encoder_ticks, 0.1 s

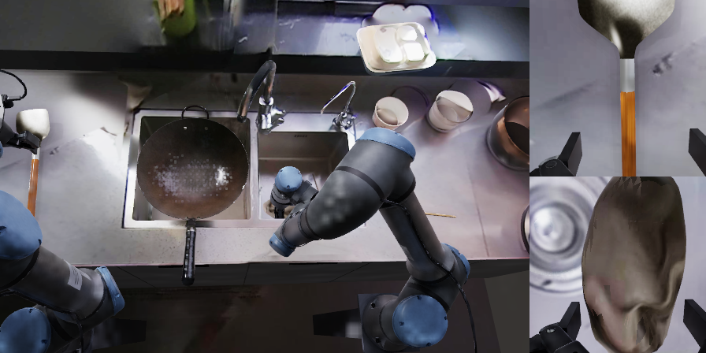R joints -40 -138 -124 -9 90 143, 406 -171 11, 0 0 -100, -100 7 0, 87. L joints -58 -100 -115 -55 90 26, 490 602 313, 1 0 -100, 9 -100 0, 88. Camera 0 0 1396, 36 -9 -93, -4 -100 8
1597,479,642,1947,3067,3681,87,1387,913,743,1420,3074,2345,88

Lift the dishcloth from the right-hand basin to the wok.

1591,480,638,1956,3071,3697,88,1387,913,743,1420,3074,2345,88
